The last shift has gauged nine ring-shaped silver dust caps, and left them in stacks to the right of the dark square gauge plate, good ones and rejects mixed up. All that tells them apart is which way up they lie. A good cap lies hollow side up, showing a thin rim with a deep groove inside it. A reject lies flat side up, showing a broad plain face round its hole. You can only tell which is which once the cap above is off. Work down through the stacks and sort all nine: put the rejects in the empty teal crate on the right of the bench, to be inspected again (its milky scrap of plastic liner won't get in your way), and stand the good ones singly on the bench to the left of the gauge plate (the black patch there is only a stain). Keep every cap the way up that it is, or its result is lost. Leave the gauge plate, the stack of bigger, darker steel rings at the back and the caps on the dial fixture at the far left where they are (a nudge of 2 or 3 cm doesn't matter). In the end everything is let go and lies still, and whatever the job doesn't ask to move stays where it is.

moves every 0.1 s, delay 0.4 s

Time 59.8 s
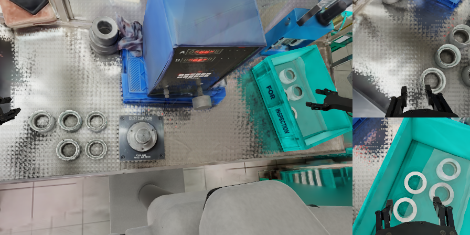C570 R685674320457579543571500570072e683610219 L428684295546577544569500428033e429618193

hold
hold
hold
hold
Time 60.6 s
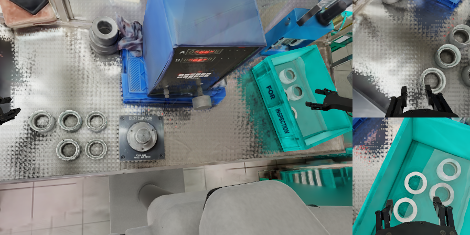C570 R685674320457579543571500570072e683610219 L428684295546577544569500428033e429618193

hold
hold
hold
hold
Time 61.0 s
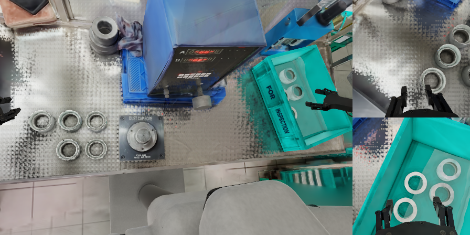C570 R685674321457579543571500570072e683610219 L428684295546577544569500428033e429618193

done
